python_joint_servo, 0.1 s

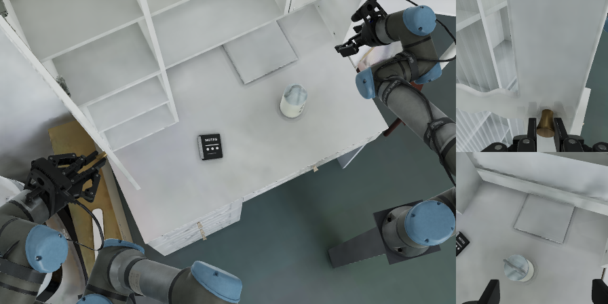R joints -81 -98 -116 -31 107 -19, 582 -422 483, 37 35 -86, 54 -83 -10, 87. L joints -33 -49 -96 -153 39 125, 314 314 829, 49 -70 -53, -82 -57 0, 20. Camera -47 116 2037, 24 -7 -97, -27 -96 0
right.servo_j([-1.405, -1.707, -2.032, -0.550, 1.863, -0.330])
right.gripper.move(0.087)
left.servo_j([-0.581, -0.862, -1.670, -2.673, 0.675, 2.179])
left.gripper.move(0.020)

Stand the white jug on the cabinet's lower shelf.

right.servo_j([-1.454, -1.953, -2.067, -0.282, 2.000, -0.520])
left.gripper.move(0.005)
